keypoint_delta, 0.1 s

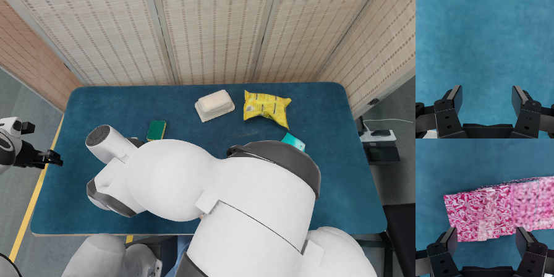R -264 782 145, 10 98 -17, 98 -7 16, 63. L -567 656 179, 0 100 -1, 99 0 15, 54. Camera 864, -3 93 38, 100 3 0

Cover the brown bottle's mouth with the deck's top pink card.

R472508497504499488509498505 L500500500500500500500500500
